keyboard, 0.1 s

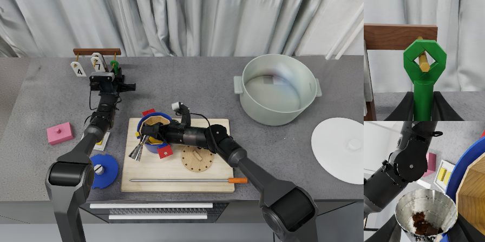R -111 719 361, -91 31 26, 37 90 23, 42. L -248 749 628, 7 8 99, 100 0 -7, 14. Camera 870, -1 87 48, 100 1 0

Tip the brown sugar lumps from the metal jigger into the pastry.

R> d1 r1 k5 e1 j1 x13 L> z22
